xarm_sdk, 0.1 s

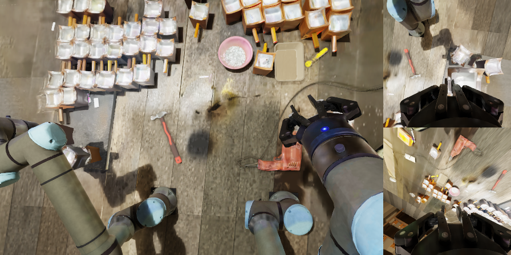R 378 -172 689, 57 0 -82, -43 85 -31, 35. L 330 619 409, -1 3 -100, -10 99 3, 11. Camera 294 0 1180, 8 13 -99, 1 -99 -13
right.set_servo_cartesian([378.4, -172.4, 688.6, -159.6, 29.1, -142.6])
right.set_gripper_position(336)
left.set_servo_cartesian([329.7, 619.2, 408.7, 178.1, -0.1, -174.4])
left.set_gripper_position(103)

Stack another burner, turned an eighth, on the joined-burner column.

right.set_servo_cartesian([378.3, -172.4, 688.8, -159.6, 29.1, -142.7])
right.set_gripper_position(341)
left.set_servo_cartesian([271.1, 647.9, 423.5, 178.1, -0.1, -167.2])
left.set_gripper_position(1)
